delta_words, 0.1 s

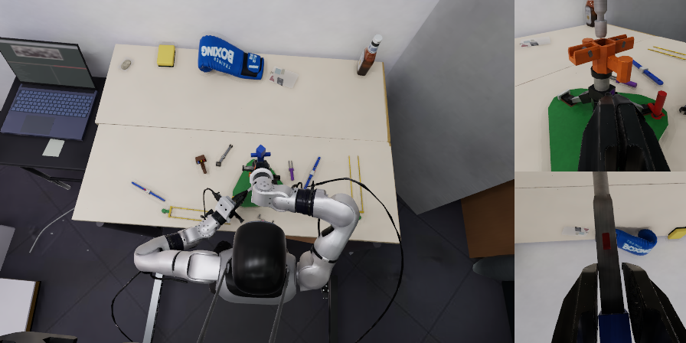R 20 819 319, -3 67 74, -100 -6 1, 18. L -27 956 260, 70 10 71, 71 0 -70, 0. Camera 1079, 1 94 33, 100 -1 0

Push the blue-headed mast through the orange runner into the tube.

R up 1 tipaway 0 close 18 L right 0 tipaway 0
